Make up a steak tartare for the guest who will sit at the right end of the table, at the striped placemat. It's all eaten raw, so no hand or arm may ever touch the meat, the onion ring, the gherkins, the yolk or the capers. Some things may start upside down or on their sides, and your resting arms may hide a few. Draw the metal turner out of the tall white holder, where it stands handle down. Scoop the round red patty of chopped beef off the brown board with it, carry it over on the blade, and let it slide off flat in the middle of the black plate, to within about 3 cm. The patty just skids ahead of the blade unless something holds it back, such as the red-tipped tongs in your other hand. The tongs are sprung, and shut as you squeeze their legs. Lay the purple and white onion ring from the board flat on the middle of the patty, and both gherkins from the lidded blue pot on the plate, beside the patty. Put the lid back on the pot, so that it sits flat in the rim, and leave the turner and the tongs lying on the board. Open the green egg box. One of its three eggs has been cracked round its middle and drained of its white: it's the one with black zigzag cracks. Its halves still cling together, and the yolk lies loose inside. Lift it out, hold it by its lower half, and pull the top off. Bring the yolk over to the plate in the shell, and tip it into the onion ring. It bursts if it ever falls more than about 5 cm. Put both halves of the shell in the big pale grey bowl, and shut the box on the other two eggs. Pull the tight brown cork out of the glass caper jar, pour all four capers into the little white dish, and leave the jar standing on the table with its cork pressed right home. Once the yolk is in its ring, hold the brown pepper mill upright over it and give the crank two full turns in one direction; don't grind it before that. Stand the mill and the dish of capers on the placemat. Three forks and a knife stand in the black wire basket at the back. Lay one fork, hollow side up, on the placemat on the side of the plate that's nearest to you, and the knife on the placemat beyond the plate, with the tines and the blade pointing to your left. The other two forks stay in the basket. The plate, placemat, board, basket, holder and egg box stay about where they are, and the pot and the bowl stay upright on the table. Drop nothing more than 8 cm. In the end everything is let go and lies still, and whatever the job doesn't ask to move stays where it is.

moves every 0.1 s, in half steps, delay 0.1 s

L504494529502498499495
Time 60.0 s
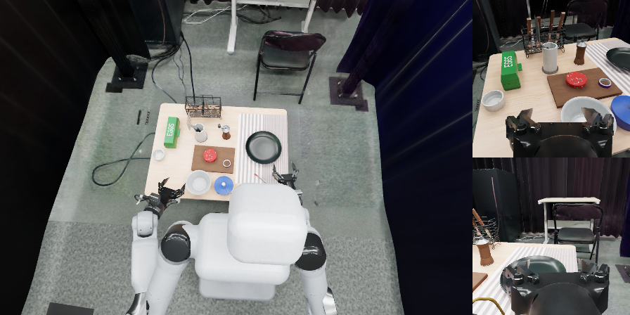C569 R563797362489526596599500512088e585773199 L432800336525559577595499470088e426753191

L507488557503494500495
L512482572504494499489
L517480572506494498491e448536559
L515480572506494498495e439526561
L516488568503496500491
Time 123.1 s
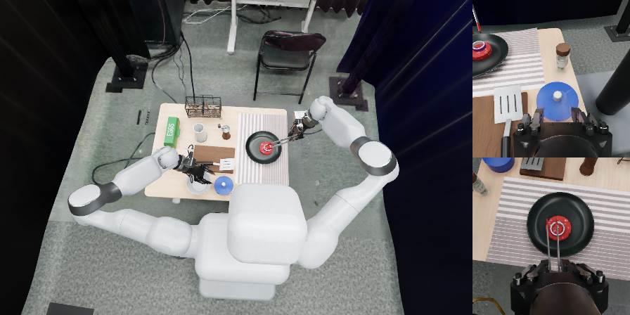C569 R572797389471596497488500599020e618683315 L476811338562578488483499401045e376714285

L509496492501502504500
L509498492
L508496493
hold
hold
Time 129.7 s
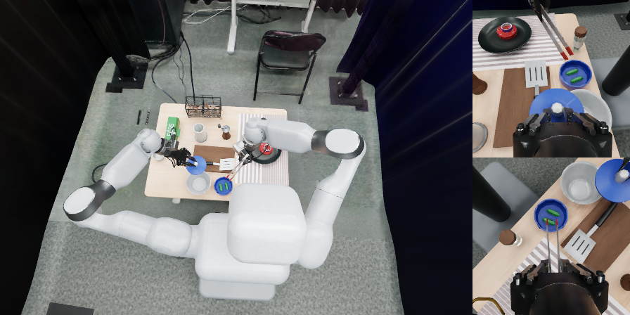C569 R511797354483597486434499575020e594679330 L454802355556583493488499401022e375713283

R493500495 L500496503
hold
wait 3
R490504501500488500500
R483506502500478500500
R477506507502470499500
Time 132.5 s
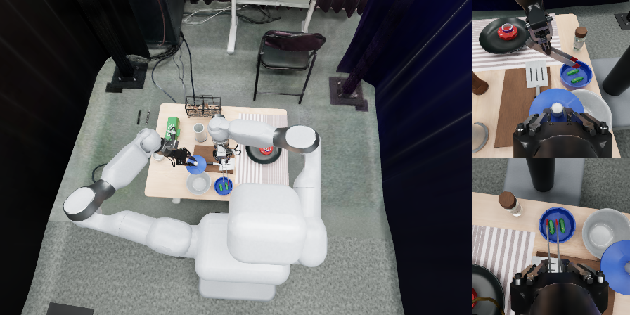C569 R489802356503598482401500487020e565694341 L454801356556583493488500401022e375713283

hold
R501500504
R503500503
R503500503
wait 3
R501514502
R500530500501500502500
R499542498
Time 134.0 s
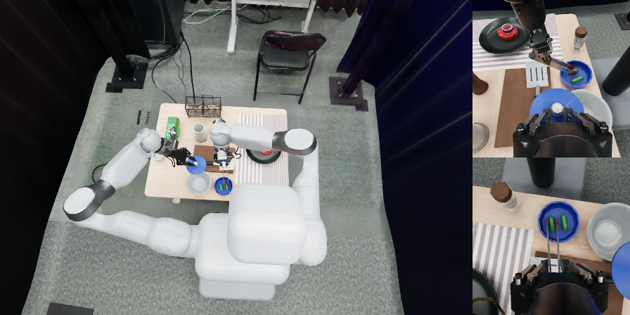C569 R489813356502599483401500487020e566704342 L454801356556583493488500401022e375713283

R499500498500500500489
R497500497500500500490
R497500497500500500490
hold
hold
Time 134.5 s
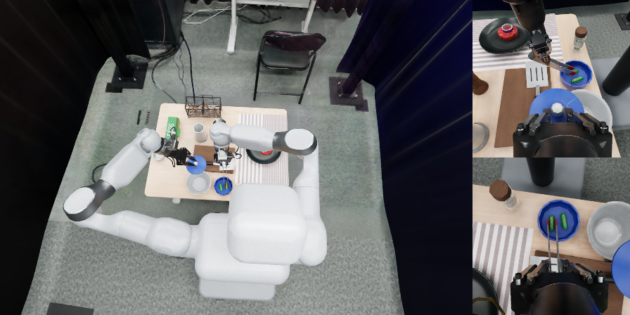C569 R489813357502599483401499488018e566704342 L454801356556583493488500401022e375713283

R500486497
R500472497
R498440501
R498420501
R498446504
R500484503
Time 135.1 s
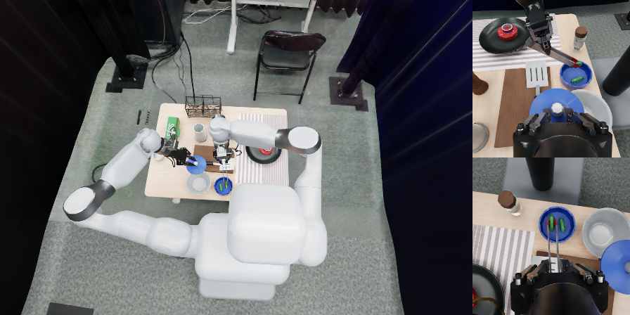C569 R489801356501599483401499488018e568698341 L454801356556583493488500401022e375713283

hold
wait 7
R519496513499508498490
R538492525497520500490
R552486542500528500490
R556484547500530500490
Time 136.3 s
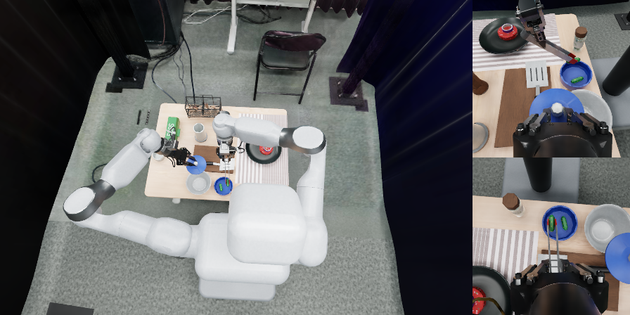C569 R495799360500598482400500499018e573696340 L454801356556583493488500401022e375713283

R541488536500524500490
R546490537500524500490e528476489
R551488541498528501490e532474488
R548490543502524499490
R544494539500524500490
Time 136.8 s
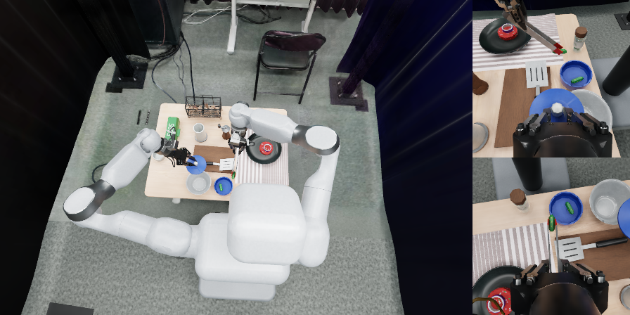C569 R506797368496598481402500520018e582693338 L454801356556583493488500401022e375713283

R550494539498528501490
R548496540500524500490
R544498536500524500490e521484490
R550498539498530501490e522484489
R551498541500524500490
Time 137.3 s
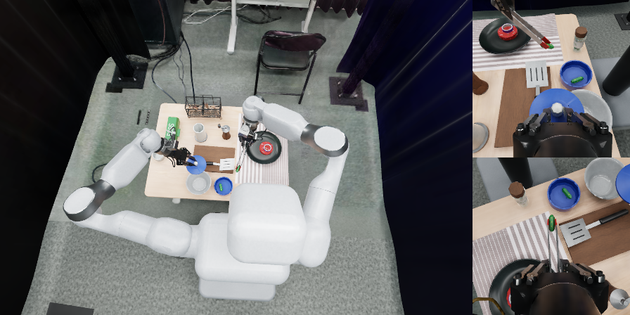C569 R517796376491598481409499541018e588692336 L454801356556583493488500401022e375713283

R545498540501524502490
R549498542501530502490
R547500536500524500490
R546502534498524501490e510492494
R551500541498528501490e510492494
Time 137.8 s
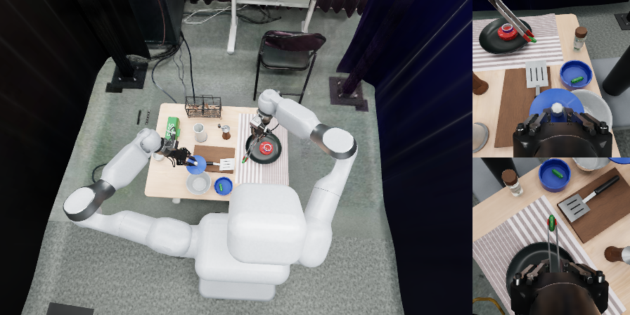C569 R530796385485597482421499562018e595692333 L454801356556583493488500401022e375713283

R551498541502524499490
R547498539500524500490
R552500542498528501490
R550502536500526500490
R547504536500526500490
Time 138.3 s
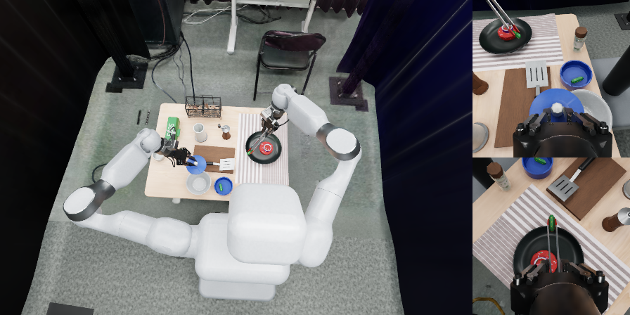C569 R543796395482597486437500578018e598692332 L454801356556583493488500401022e375713283

R551508541500528503490e504504499
R550508536500524500490e502500499
R554508538502524499490
R551508543500528503490
R550510536498524501490
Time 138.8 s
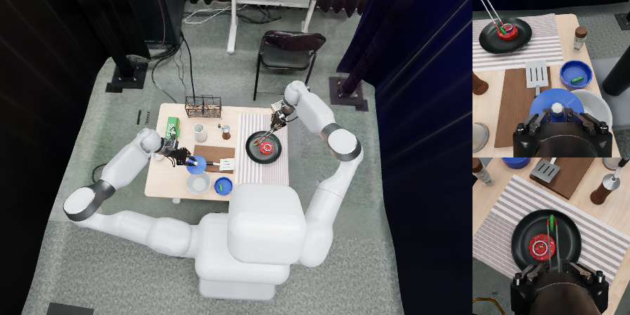C569 R553798403478597489454499589018e599694332 L454801356556583493488500401022e375713283

R550514536500524500490
R551518541501528502490
R546518534501524502490
R528536523500514500490
R513556515500508500490
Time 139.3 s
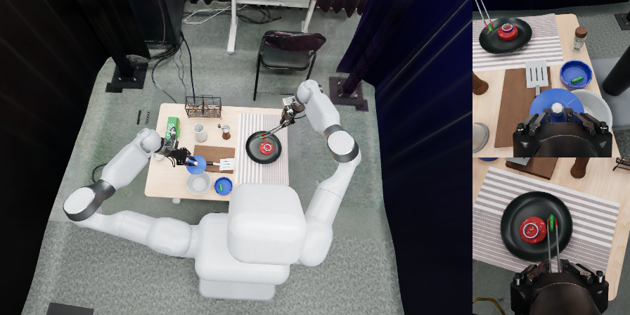C569 R565803411475597494474500597018e600701332 L454801356556583493488500401022e375713283

R505544506
R505526503
R502522506
R501518502
R501506502
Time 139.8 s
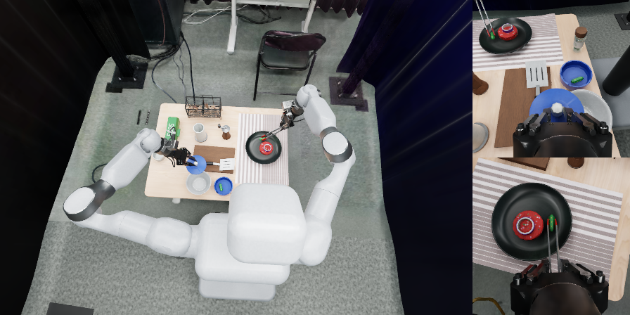C569 R565812411474596493475500597018e598706334 L454801356556583493488500401022e375713283

R502498506503502500508
R501498504
R503498503e494492502
R503498503e493492504
R504498505
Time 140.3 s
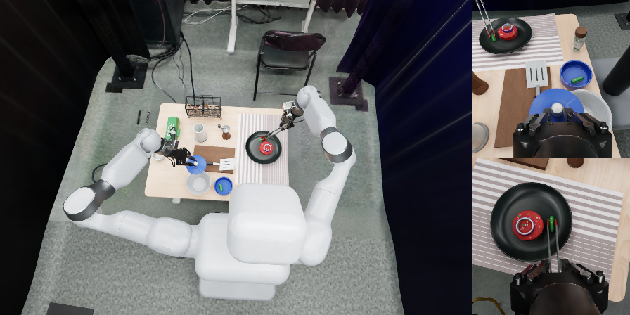C569 R565813411474596494476500597019e598706334 L454801356556583493488500401022e375713283

R501496504
R501498504
R501482504
R501466504
R501442504
R500432503
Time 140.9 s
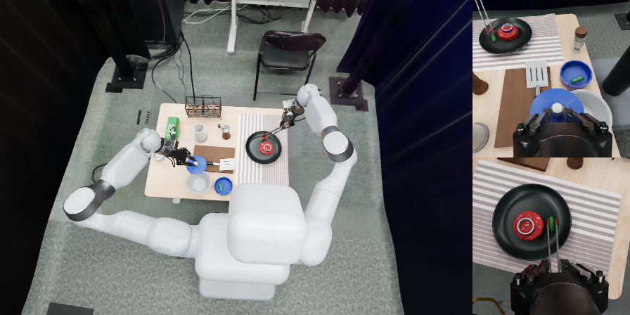C569 R566807411475597494476500597019e598703333 L454801356556583493488500401022e375713283

R498454504
R497484503
hold
hold
hold
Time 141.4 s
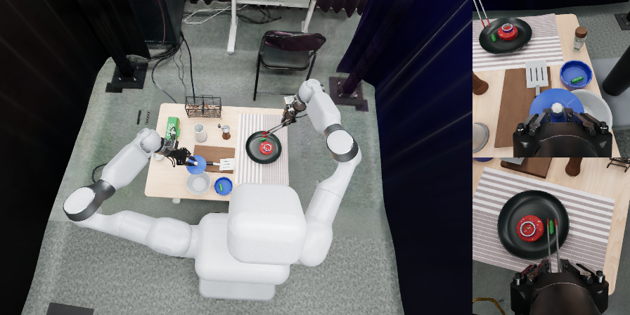C569 R566801412474597494476499597019e600698332 L454801356556583493488500401022e375713283

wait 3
R477494486500490500500
R455490470502478499500
R440486462502472499500
R439486457502472499500
R445488461502474499500
R445490458502474499500
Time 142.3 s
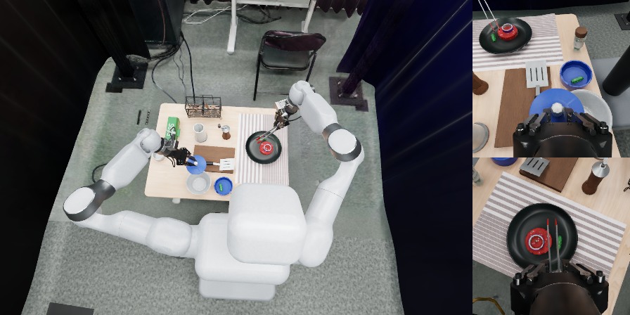C569 R553798403477597491456498590019e599693332 L454801356556583493488500401022e375713283

R442492458502472499500
R443492459499474498500
R443494462502474499509
R442496460502472499500
R443496459502474499500
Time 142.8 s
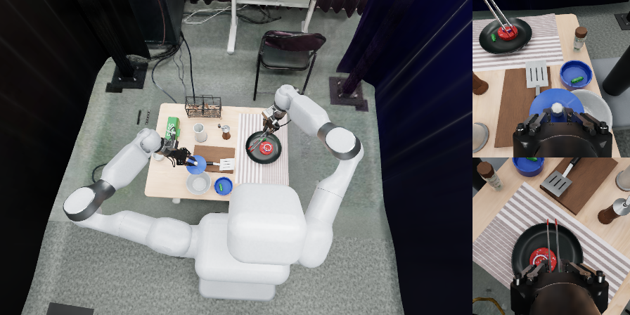C569 R540797394481597487438498579019e596689332 L454801356556583493488500401022e375713283

R443498459502474499500
R443498459502472499500
R442498460502474499500
R443498462502474499500
R442500460502472499500
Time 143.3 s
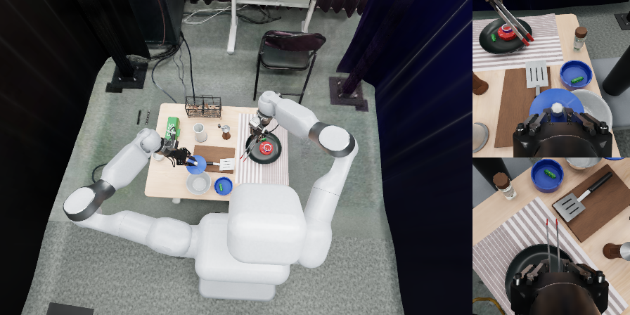C569 R526797384485598484422498562020e590686333 L454801356556583493488500401022e375713283

R443500462500474500500
R445500461500474500500
R445500461503474500500
R445500461503474500500e478510508
R445502461502474499500e475518511
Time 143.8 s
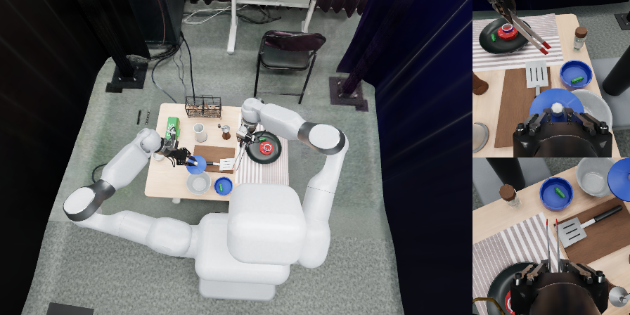C569 R512797374490598483409498542020e582684336 L454801356556583493488500401022e375713283

R441508456500474500500
R443508459500474500500
R446510462502474499500
R445512461502474499500e464526513
R448512461500476500500e468532512
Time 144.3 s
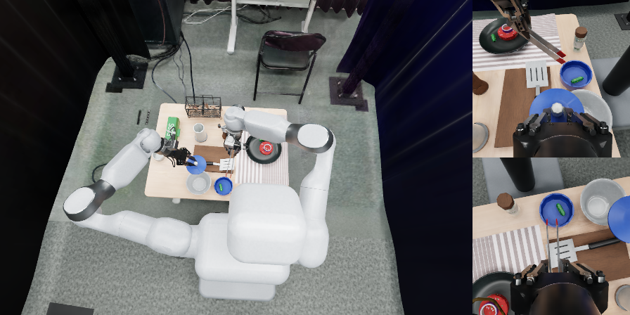C569 R496799363496598483401499517020e573687338 L454801356556583493488500401022e375713283

R466508473500486500500
R476506481500488500500
R474506483500488500500
R473508481500488500500
R478506487502490499500e487524506
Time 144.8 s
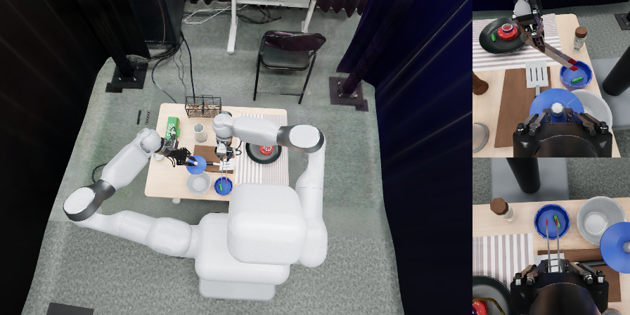C569 R489801357498598482400499505020e567691340 L454801356556583493488500401022e375713283

R484504490502492499500e491524505
R482504489
R488504492500496500500
R489504494500494500500
R488502495500494500500
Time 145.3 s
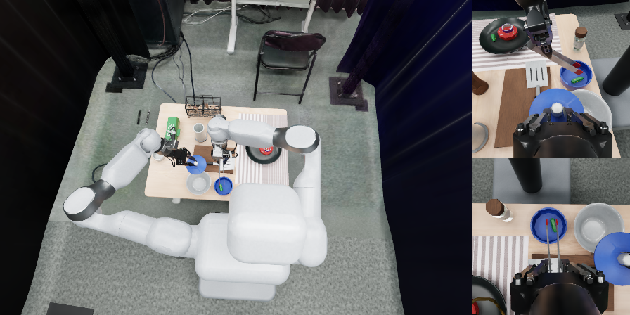C569 R485802355499598482400499500020e565694340 L454801356556583493488500401022e375713283

R488502495500494500500
R493502498
Re501512502
Re504512502
hold
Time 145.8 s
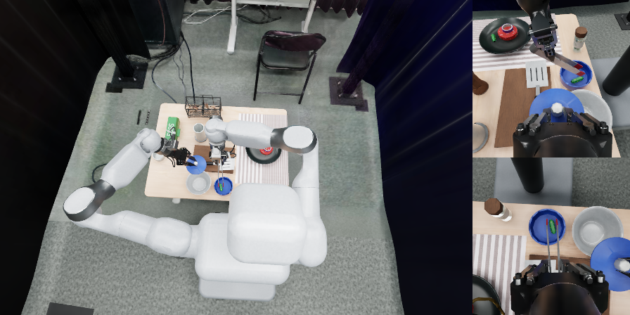C569 R483802354500598482400499496020e563696341 L454801356556583493488500401022e375713283

hold
hold
R496514501502494499500
R489526502502486499500
R486540496500486500500
R485546495498492501500
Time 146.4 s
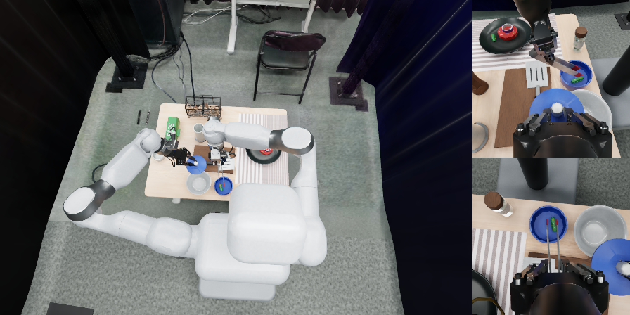C569 R482807355502599484401500489020e562703341 L454801356556583493488500401022e375713283

R493536495
R493526492e500522500
R497512500500500503490
R497504497
R499498498500498500489e497490500
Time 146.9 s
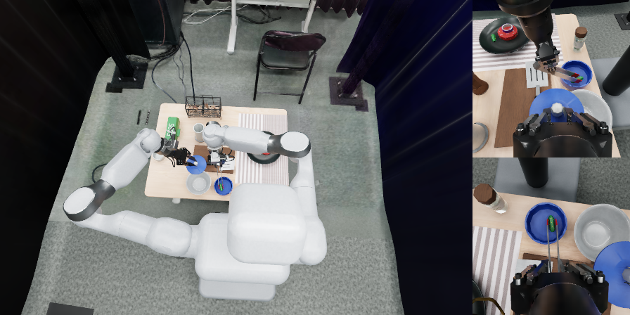C569 R481813354502599483401500488019e563713342 L454801356556583493488500401022e375713283

R497498497500498500490e493490501
R500500500500500500490
hold
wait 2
R500486500
R500472500
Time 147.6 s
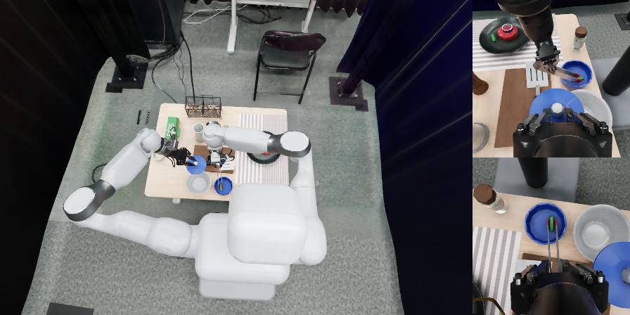C569 R481812354501599483401499488018e563711342 L454801356556583493488500401022e375713283

R498442501
R497420500e500430497
R497446503e497444497
R504484505
R503504495
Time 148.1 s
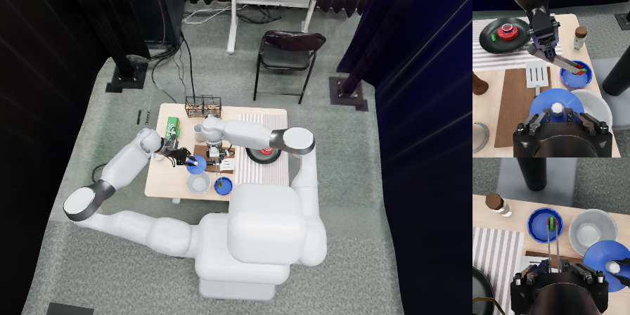C569 R481800355501599484401499488018e563702342 L454801356556583493488500401022e375713283

hold
hold
R514498501500510500490
R528494502499520498490
R542490506499530498490
R548488506498534501490e550466491
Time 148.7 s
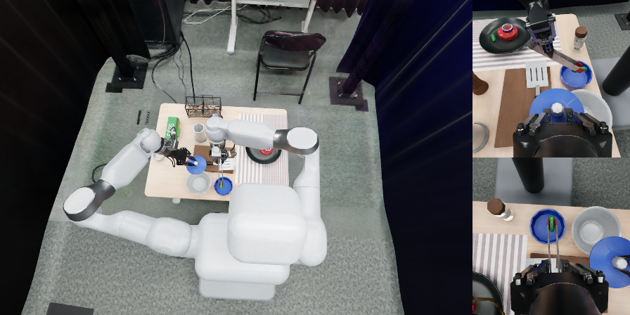C569 R485799355500599483400500499018e568701341 L454801356556583493488500401022e375713283

R552488508498536501490e555462487
R555486511500536497490
R551490506499536498490
R549492505498536501490
R551494506498538501490
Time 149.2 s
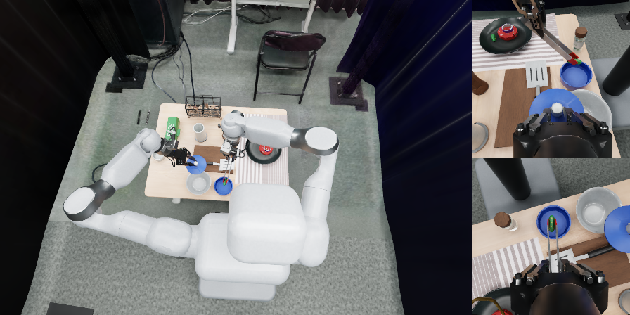C569 R498796357493598483406499534018e582695338 L454801356556583493488500401022e375713283

R551494506498538501490e553478478
R549496505498536501490e551478477
R552496508500536500490
R551500506500536500490
R549500505498536501490
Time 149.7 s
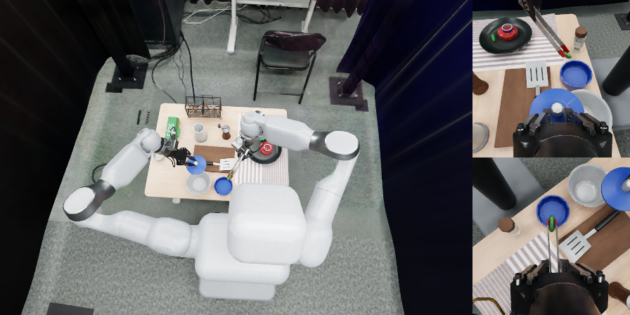C569 R511795360486598486424499565018e597692332 L454801356556583493488500401022e375713283

R549500505498538501490
R551500506498538501490
R549498505498536501490
R549498505498536501490
R548500506498536501490
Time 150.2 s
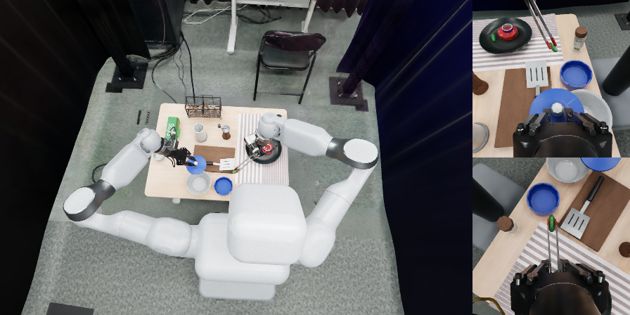C569 R524795362480598490452499588018e611693324 L454801356556583493488500401022e375713283

R549500508500538500490
R549502505500538500490
R548502503498536501490
R548504506500536503490e535494464
R546504508500536503490e532490464
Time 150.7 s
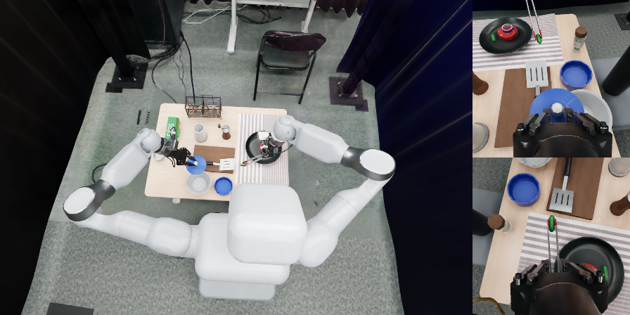C569 R538795365476597498490499599018e623694314 L454801356556583493488500401022e375713283

R552506505500536500490
R551510506498538501490
R551512506498538501490
R556510510502538499490e499438474
R555512508502536499490
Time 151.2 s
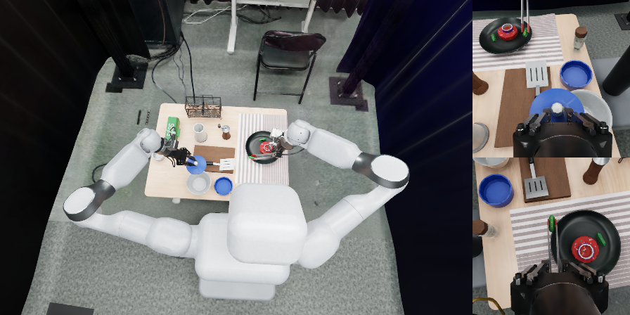C569 R551798367476597507526500597018e628687306 L454801356556583493488500401022e375713283

R553516507500536500490
R539540503500526500490
R525560502500514500490
R509546495498508501490e483492517
R506532498e474476522
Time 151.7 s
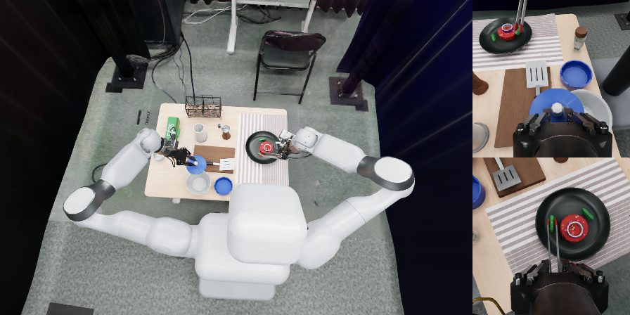C569 R559807368477597511544500590018e629684304 L454801356556583493488500401022e375713283

R504526505
R504520502
R503508500e492496507
R500500503500500500508e493492504
hold
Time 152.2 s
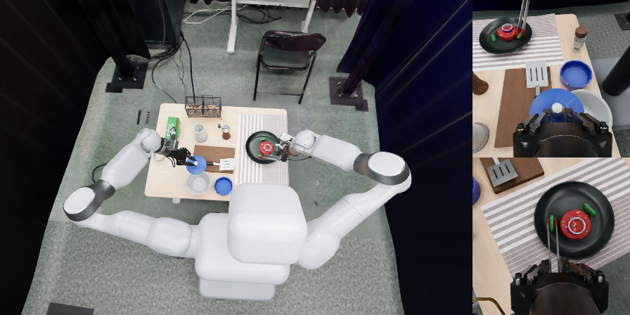C569 R560811368477597512545500589018e625682307 L454801356556583493488500401022e375713283

hold
hold
hold
hold
hold
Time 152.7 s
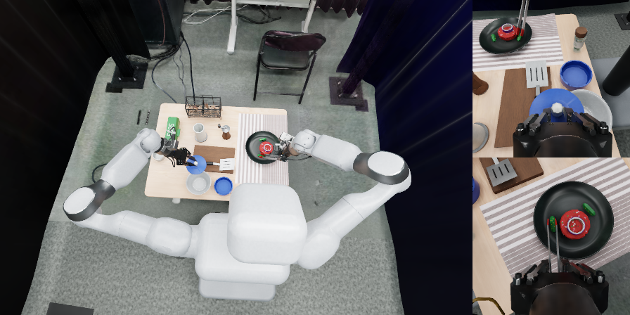C569 R560811368477597512545500589019e625681307 L454801356556583493488500401022e375713283

R500484500
R500468500
R499448498e487452485
R497436497e483438480
R500458500
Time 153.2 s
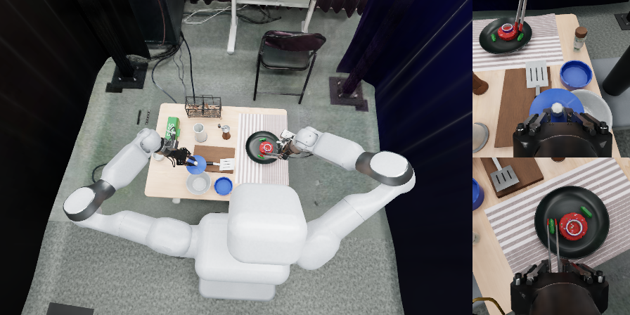C569 R560803368477597512546500589019e624676305 L454801356556583493488500401022e375713283

R502488499
R501504492
R499502496
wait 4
R471510504501494507500 L525510483
R444518512503488516500 L550520470499502498490
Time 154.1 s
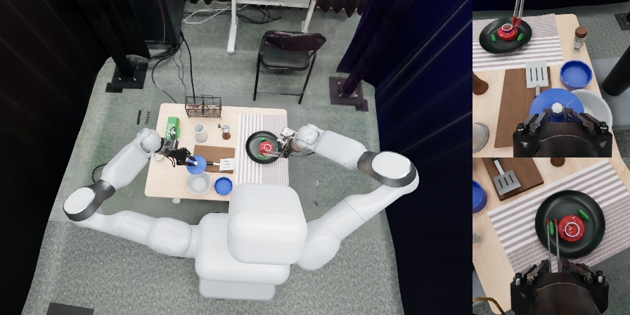C569 R559800369476596512545500589019e623672304 L454801356556583494489500401022e375713283

R461512510504492510500 L539516469
R464510513502494509500e473492526 L538516470
R442514518505490515500e466498534 L549520468499502498490
R440520520505488515500 L563526453497506497490
R465516512502494511500 L543518468497506497490
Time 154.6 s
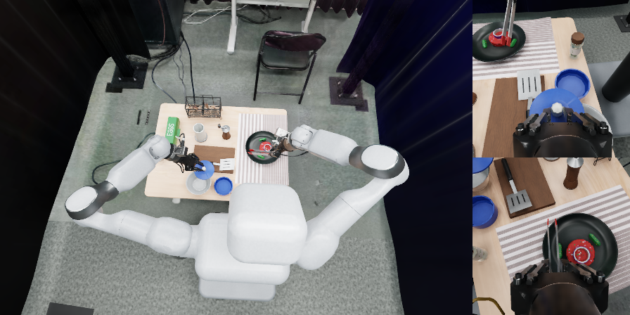C569 R545804372463592512536502593019e618674311 L466806349557582492487500401022e375714284

R459512514502494511500 L541516467
R445516519505490515500 L552520465499502498490
R433518518504488517500 L564524452497506497490
R459512514502494511500 L542516466497504497490e504520507
R458512515504492510500e497536518 L541518467497504497490e505524506
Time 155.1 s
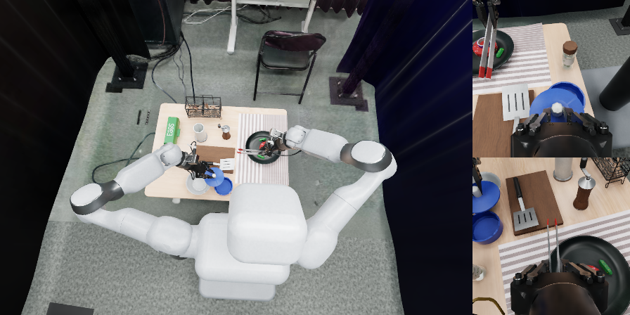C569 R532808375451587511528504596019e615682318 L478810341558581490484499401022e377716288

R442514518506490516500e494548524 L551520467
R433518518504490520500 L563522456500506497490
R461514513502492511500 L542514469
R459512517504492510500 L516508481
R442514521506490516500 L502504496
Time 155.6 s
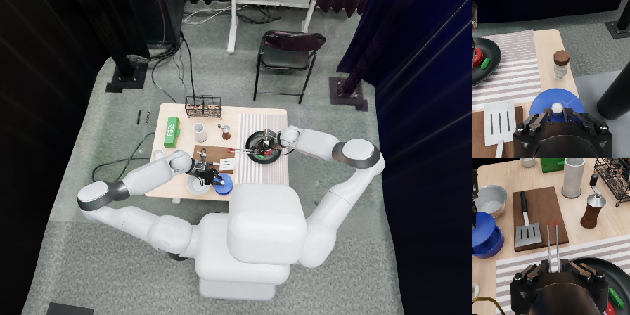C569 R518812379439579509519503598019e611692324 L488814334559580488482499402022e378721290

R432520519504488517500
R462514514501494510500
R462510517502494511500e491544513
R445514522504490517500e483560517
R432520519506488519500
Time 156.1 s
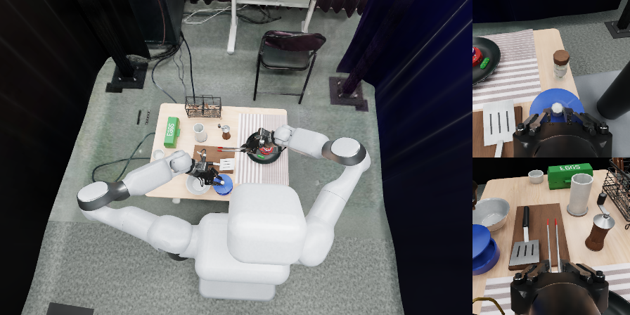C569 R503816382428570504509503600019e605703329 L488815334559580488482499402022e378721290

R461512516504494510500
R462512517504496510500
R445516522504492517500
R438522517503488516500
R466514519502494509500
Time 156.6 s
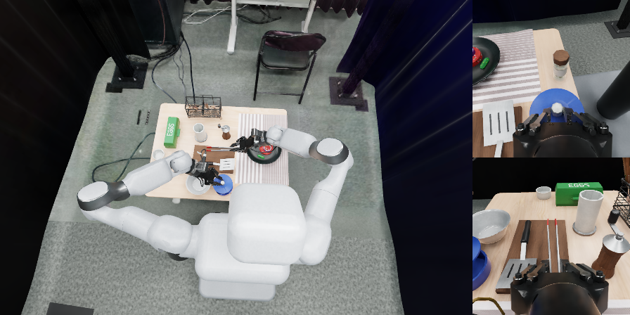C569 R489821384420560499500500600019e597715334 L488815334559580488482499402022e378721290

R485520516e490540501
R491532511503500503500e493544498
R491534502
R492524507501500504500
R492518507
